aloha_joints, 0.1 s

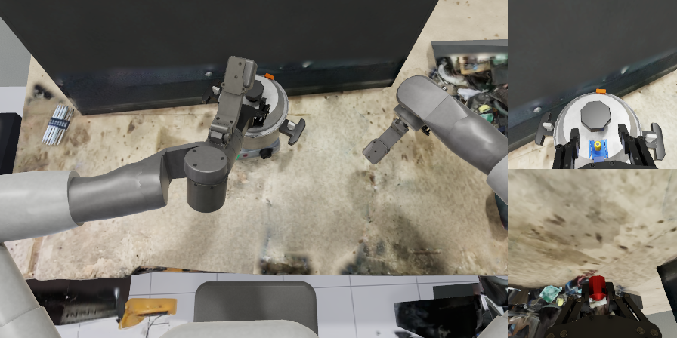R joints 106 45 -127 -80 -16 1 64, 551 -390 68, 33 -38 -87, 76 65 0, 20. L joints -102 34 97 -115 -127 10 64, 516 10 229, 82 -24 -52, -29 -96 0, 50. Camera 146 0 849, 34 0 -94, 0 -100 0
[-1.775, 0.599, 1.697, -2.004, -2.209, 0.166, 1.117, 0.68, 1.854, 0.793, -2.209, -1.397, -0.283, 0.012, 1.118, 0.28]

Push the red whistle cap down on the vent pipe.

[-1.783, 0.601, 1.699, -2.011, -2.213, 0.163, 1.123, 0.68, 1.854, 0.793, -2.209, -1.397, -0.283, 0.012, 1.118, 0.00]
